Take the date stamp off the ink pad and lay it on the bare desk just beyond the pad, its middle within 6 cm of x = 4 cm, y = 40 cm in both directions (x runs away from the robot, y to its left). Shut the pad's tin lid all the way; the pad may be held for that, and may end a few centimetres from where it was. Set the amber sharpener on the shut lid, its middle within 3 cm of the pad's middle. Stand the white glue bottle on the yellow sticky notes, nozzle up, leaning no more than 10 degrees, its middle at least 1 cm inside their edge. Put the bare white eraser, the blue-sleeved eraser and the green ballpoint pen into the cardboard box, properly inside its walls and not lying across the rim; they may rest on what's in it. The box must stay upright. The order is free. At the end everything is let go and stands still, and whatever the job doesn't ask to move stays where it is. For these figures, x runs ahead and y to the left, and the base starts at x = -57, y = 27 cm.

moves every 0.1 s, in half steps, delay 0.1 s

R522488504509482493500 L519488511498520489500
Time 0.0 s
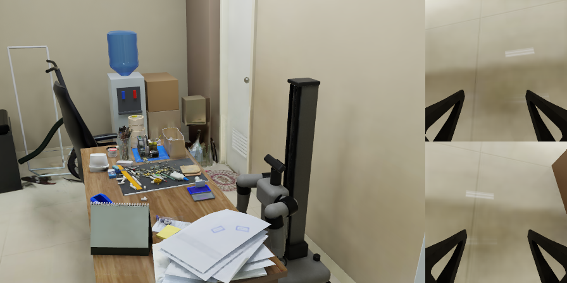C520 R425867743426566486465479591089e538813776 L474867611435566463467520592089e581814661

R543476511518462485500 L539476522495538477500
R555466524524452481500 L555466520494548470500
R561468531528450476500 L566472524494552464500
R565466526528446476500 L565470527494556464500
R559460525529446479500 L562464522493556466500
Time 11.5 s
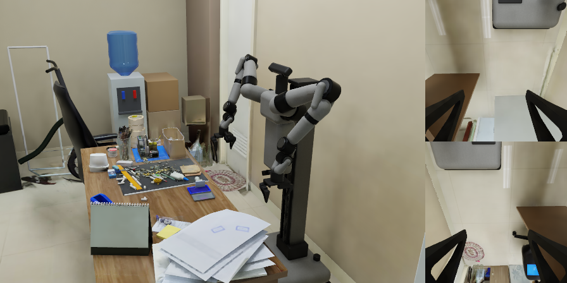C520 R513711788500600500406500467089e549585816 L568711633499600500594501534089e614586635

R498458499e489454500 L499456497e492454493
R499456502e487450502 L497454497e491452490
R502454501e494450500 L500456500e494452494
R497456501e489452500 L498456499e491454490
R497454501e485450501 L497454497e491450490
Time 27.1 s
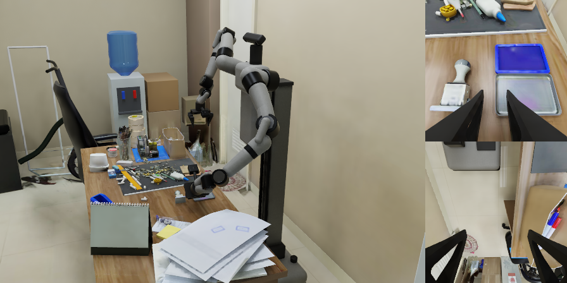C520 R479674784500600500406500466089e516549811 L476707638476564573595500531033e554621624

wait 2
L500502500
L499508502
L499512504
L497512508
L500512506500502500500
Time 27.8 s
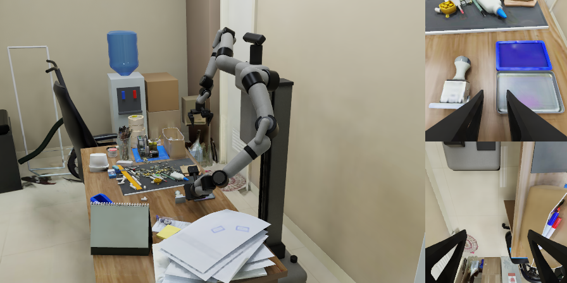C520 R479674784500600500406500466089e516549811 L475708638476564573595501531033e554623625

L502512507
L502510505
L502508505
L501506503
L501504504
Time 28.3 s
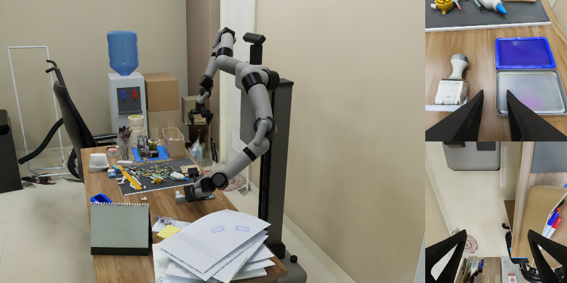C520 R479674784500600500406500466089e516549811 L475710638476565573595501530033e553624626

L501504504
L502504505
L503504503
L503506503
L501506504
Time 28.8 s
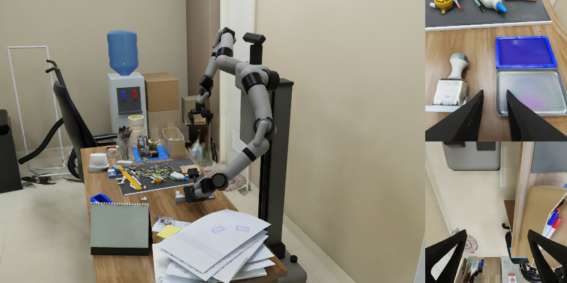C520 R479674784500600500406500466089e516549811 L475711638476564573595501530033e552625626

L502508505
L500500500
L500500500500500500500
hold
hold
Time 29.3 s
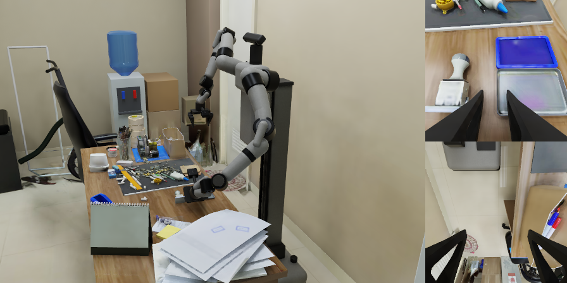C520 R479674784500600500406500466089e516549811 L475711638476564573595502530033e552625627

hold
hold
L500500500500500500467
L500500500500500500467
L502500501500500500482
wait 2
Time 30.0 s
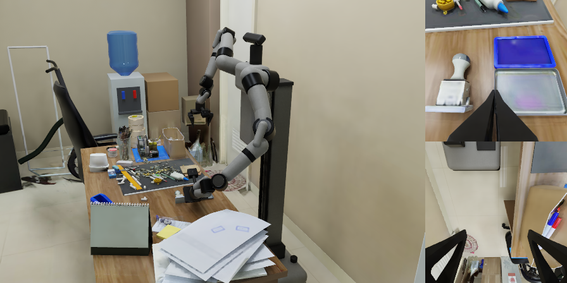C520 R479674784500600500406500466089e516549811 L474711638476564573595502530001e552625626

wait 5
L499488502485500495500
L501480503470500489500
L501474496462502488500
L495470483459500490500
L493470485460500492500
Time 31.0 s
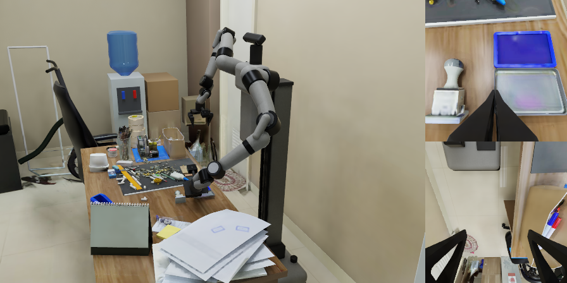C520 R479674784500600500406500466089e516549811 L476709640482578559596500530001e555616622

L490470492462500493500
L489474494463500491500
L486474497462500493500
L485474501462500493500
L483474505462502493500
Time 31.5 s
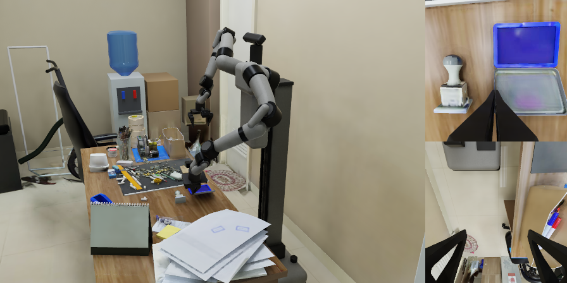C520 R479674784500600500406500466089e516549811 L476706640491595529595500530001e554607619

L483474507463502491500
L483474511465502492500
L483476513465502492500
L482478515465502492500
L481478517465502492500
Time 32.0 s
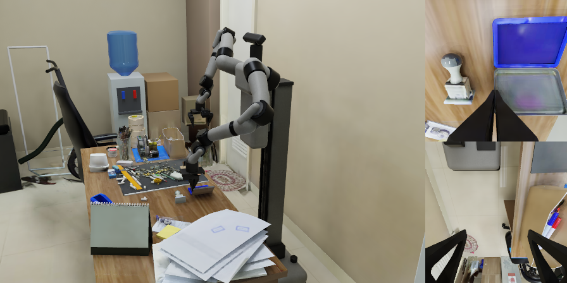C520 R479674784500600500406500466089e516549811 L476703642502600492596500529001e544606623

L480478514465502492500
L478480513465500492500
L478480513464500493500
L479482516464502493500
L479484516465502492500
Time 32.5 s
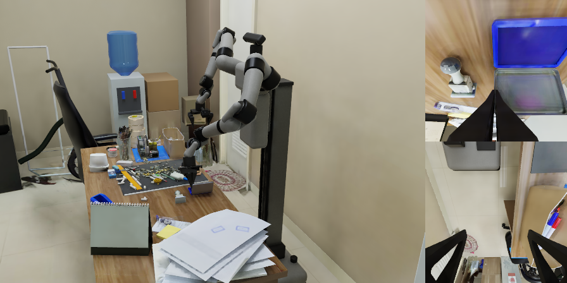C520 R479674784500600500406500466089e516549811 L475702644511592463596500529001e529607631

L479486518465502492500
L479488518467502492500
L482488515478502496500
L482490515480502497500
L488492510472500494500
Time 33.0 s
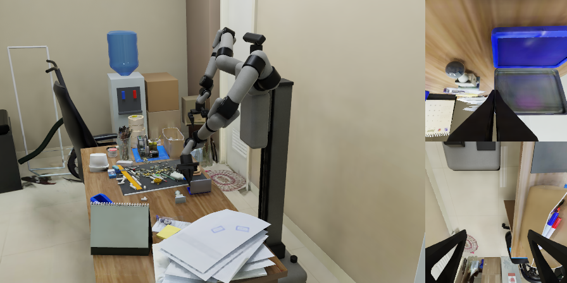C520 R479674784500600500406500466089e516549811 L473701647518578440596499528001e513607646

L487492512478502496500
L486492516492502499499e476488538
L492492505e485486518
L494492498
L495492496
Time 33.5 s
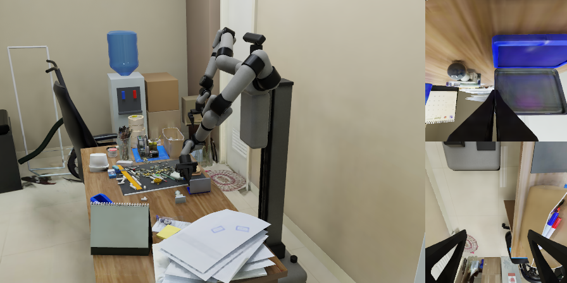C520 R479674784500600500406500466089e516549811 L472701649520570431596500528001e507607656

L495492496
L497492497
L499494497
hold
hold
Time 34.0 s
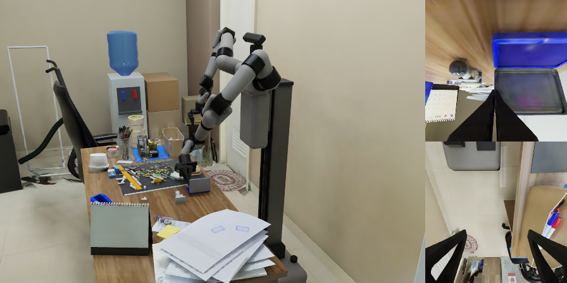C520 R479674784500600500406500466089e516549811 L472700649520569431596500528001e507607656

hold
hold
L498498499500500500520
L498498499500500500520
L500498500500500500514
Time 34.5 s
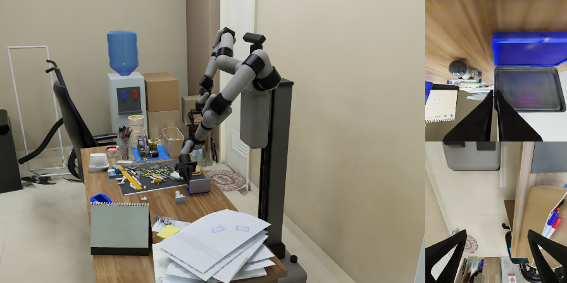C520 R479674784500600500406500466089e516549811 L472700649520569431596500528012e507607656

hold
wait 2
L497484514508500501500
L494470530516498504500
L501452522519498507500
L518442504519498507500
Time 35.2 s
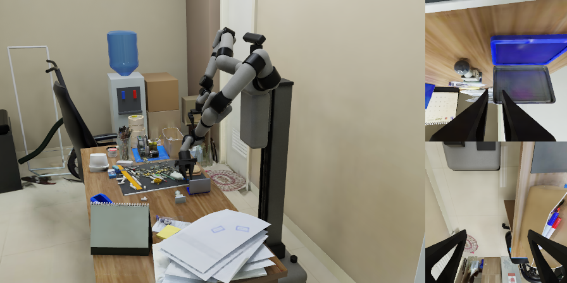C520 R479674784500600500406500466089e516549811 L471697653519575436596499528019e508603653

L537454475517496506500
L543468456514496507500
L553486442513498505500e562468427
L553494441512498502500e566474434
L541508451511498504500
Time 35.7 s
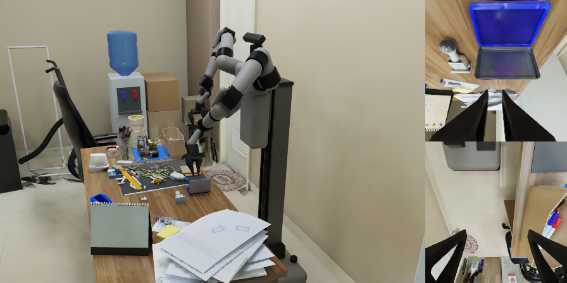C520 R479674784500600500406500466089e516549811 L481689647515584449596500528019e519595637

L532526465511498504500
L524542492513500500500
L512544513512500502500
L495528530519502507500
L493514538525502507500
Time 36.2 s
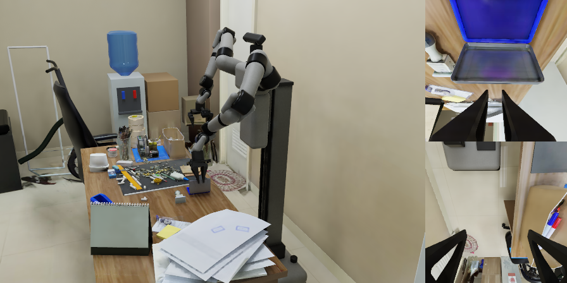C520 R479674784500600500406500466089e516549811 L485695643512590458596501529019e530598629

L493506536525500507500
L497508537526498505500
L500514540530500505500
L498518540533500508500
L502526537530498506500
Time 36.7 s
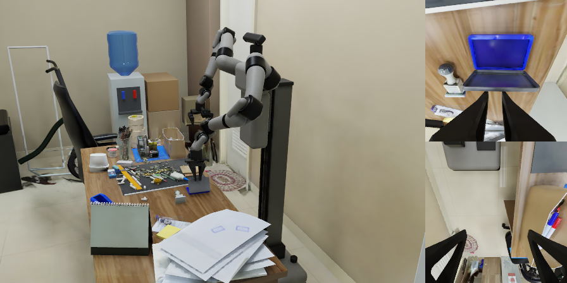C520 R479674784500600500406500466089e516549811 L481697653504598481596502529019e537603625

L504532536528500506500
L504536537522500504500
L502536530515500501500
L501536526509500499500
L498532523
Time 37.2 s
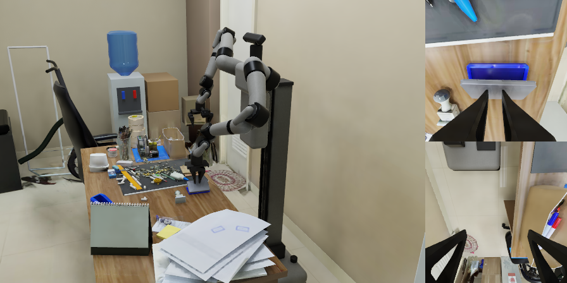C520 R479674784500600500406500466089e516549811 L480704661500600499596501529019e542610624

L499520515
L499506508
hold
hold
L498502499
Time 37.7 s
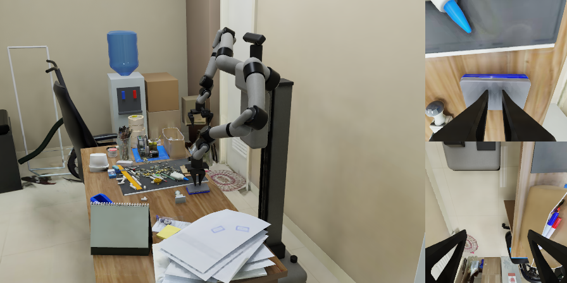C520 R479674784500600500406500466089e516549811 L480708663500600500596500530019e542613626

hold
L500504500
L501504503
L499504502
L499504502
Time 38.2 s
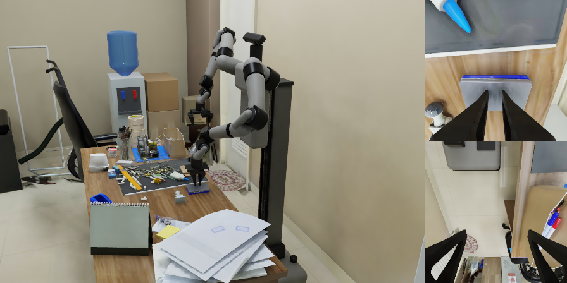C520 R479674784500600500406500466089e516549811 L480708663500600501596500530019e542613626

L500506500
L500504500
L498504499
L498504499
L498504499
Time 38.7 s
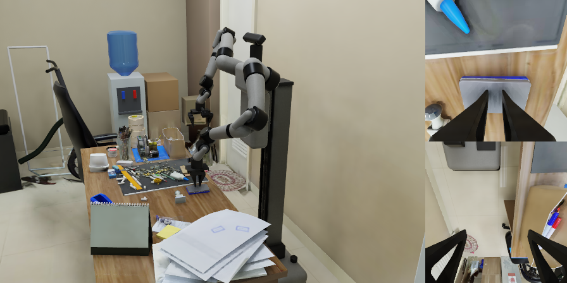C520 R479674784500600500406500466089e516549811 L480709663500600501595500530019e542614626

L500506500
L500500500
L500500500
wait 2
L500476500
L502452501
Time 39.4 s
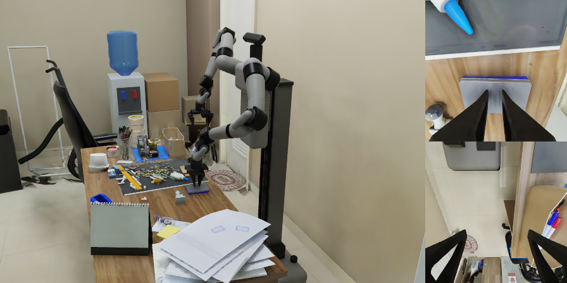C520 R479674784500600500406500466089e516549811 L479709663500600501596500530019e542614626

L492440510508492507539
L484444514519482513539
L484464522529474519524
L494488530537468522505
L497502539541468523500
